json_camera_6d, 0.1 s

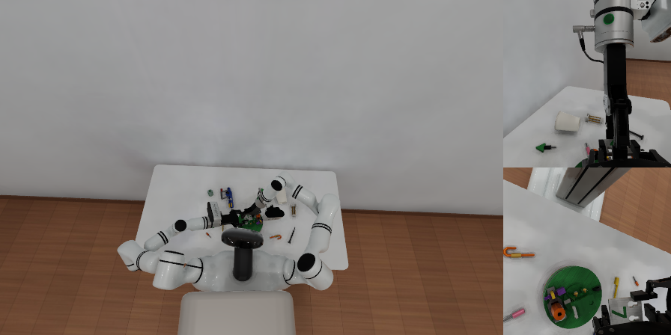R -18 243 1321, -42 57 71, -85 3 -53, 55. L -38 247 1312, 85 -3 52, 32 82 -47, 38. Camera 1473, 1 -50 -86
{"right": {"position": [-0.018, 0.243, 1.321], "rotation": [0.317, 0.823, -0.470, -0.850, 0.027, -0.526], "gripper": 0.055}, "left": {"position": [-0.038, 0.247, 1.312], "rotation": [0.412, -0.569, -0.712, 0.321, 0.821, -0.472], "gripper": 0.038}}

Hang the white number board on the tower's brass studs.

{"right": {"position": [-0.016, 0.242, 1.320], "rotation": [0.317, 0.824, -0.470, -0.851, 0.028, -0.525], "gripper": 0.055}, "left": {"position": [-0.039, 0.247, 1.313], "rotation": [0.413, -0.569, -0.711, 0.322, 0.821, -0.471], "gripper": 0.026}}
